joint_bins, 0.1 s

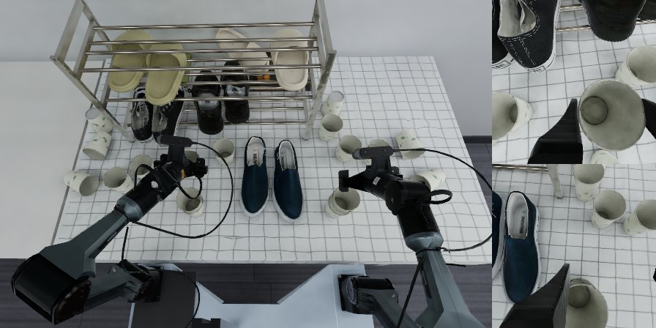R joints -2 67 -48 3 44 -7, 287 -289 177, 53 4 -85, 11 -99 2, 98. L joints -28 79 -46 28 29 -44, 328 196 138, 60 -3 -80, -8 -100 -3, 72. Camera 1 -4 869, 41 3 -91, 4 -100 -2

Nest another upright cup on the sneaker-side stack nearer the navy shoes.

117 139 122 141 128 102 253 125 121 123 123 138 133 180
